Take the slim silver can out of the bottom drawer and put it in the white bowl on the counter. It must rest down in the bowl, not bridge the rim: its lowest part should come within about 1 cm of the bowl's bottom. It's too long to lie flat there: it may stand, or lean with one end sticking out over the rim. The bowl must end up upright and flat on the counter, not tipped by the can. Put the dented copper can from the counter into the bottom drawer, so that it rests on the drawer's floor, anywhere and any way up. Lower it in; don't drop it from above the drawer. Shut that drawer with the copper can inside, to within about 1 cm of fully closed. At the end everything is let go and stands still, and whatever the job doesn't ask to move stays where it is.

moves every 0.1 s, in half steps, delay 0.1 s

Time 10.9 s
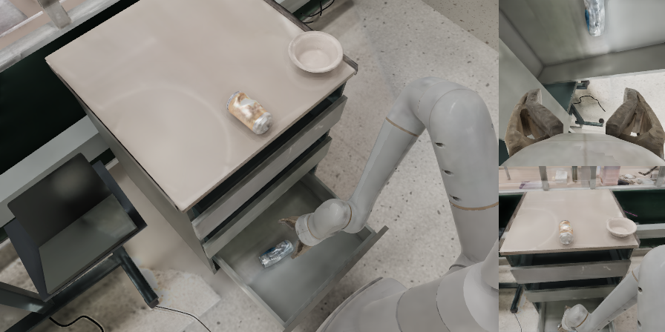C563 R528811341450587502461476589102e598670370

R491562487506474500500
R491566491502486500500
R489570491
R493574493
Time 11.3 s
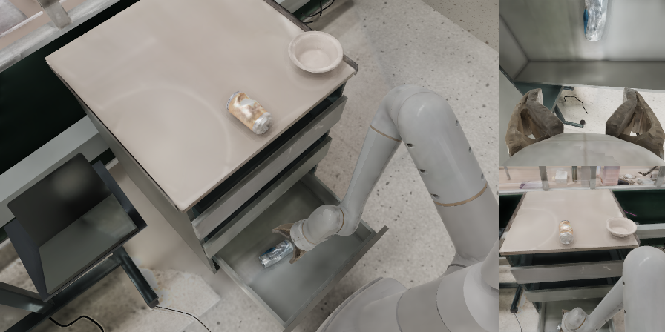C563 R526824339449586497449472581101e590683376

R493574493
R496574494
R496574496
R498574498
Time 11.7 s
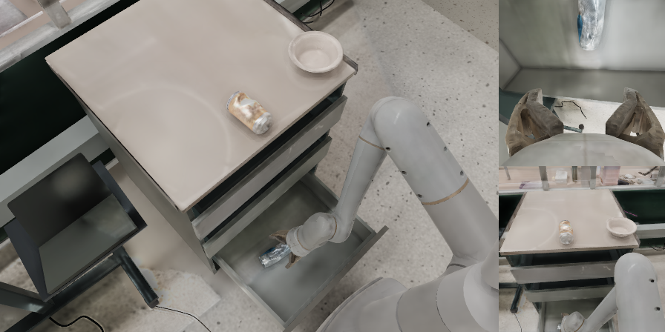C563 R524839338449586497449473581101e586699381

R500570500
R502544500
R502536500
R498538504
